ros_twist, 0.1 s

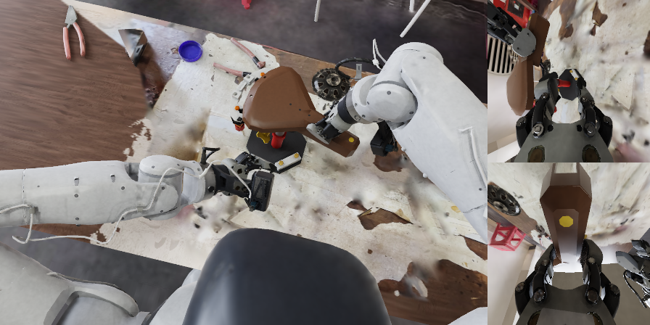R 491 -83 250, 12 27 -96, -93 36 -1, 49. L 360 19 225, 43 -75 -50, -79 -5 -61, 31. Camera 159 27 868, 31 7 -95, 22 -98 0

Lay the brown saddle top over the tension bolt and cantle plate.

right_twist: {linear: {x: 0.001, y: 0.001, z: -0.021}, angular: {x: 0.00, y: 0.00, z: 0.00}}
right_gripper: {position: 0.009}
left_twist: {linear: {x: 0.000, y: 0.000, z: 0.000}, angular: {x: 0.00, y: 0.00, z: 0.00}}
left_gripper: {position: 0.030}
